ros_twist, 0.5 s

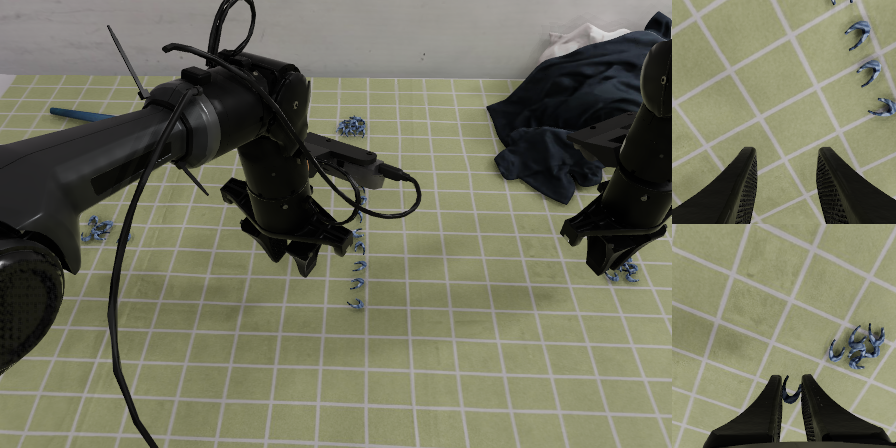R 394 -269 55, -1 0 -100, 37 -93 -1, 12. L 398 66 58, 7 -5 -100, -53 -85 0, 31. Camera 11 18 525, 68 0 -73, 0 -100 -1

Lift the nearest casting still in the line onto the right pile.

right_twist: {linear: {x: 0.015, y: -0.073, z: -0.013}, angular: {x: -0.02, y: 0.00, z: -0.10}}
right_gripper: {position: 0.000}
left_twist: {linear: {x: -0.023, y: -0.073, z: -0.022}, angular: {x: 0.00, y: 0.00, z: -0.17}}
left_gripper: {position: 0.031}
